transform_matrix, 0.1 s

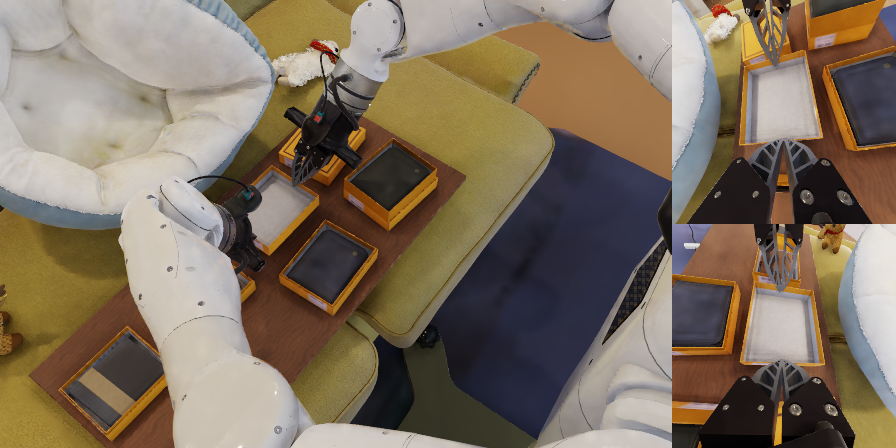R 567 -163 70, 17 57 -81, 98 -3 19, 0. L 570 -17 72, 15 -50 -85, -96 12 -24, 0. Camera 114 362 974, 32 -45 -83, -81 -59 0
right matrix: -0.084 0.982 0.168 0.567 0.823 -0.026 0.567 -0.163 0.561 0.186 -0.807 0.070; gripper: 0.000
left matrix: -0.223 -0.964 0.149 0.570 -0.857 0.121 -0.501 -0.017 0.465 -0.239 -0.852 0.072; gripper: 0.000

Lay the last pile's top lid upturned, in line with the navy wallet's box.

right matrix: 0.015 0.986 0.165 0.567 0.814 -0.108 0.571 -0.158 0.581 0.126 -0.804 0.061
left matrix: -0.102 -0.985 0.135 0.567 -0.862 0.020 -0.506 -0.023 0.496 -0.169 -0.852 0.063
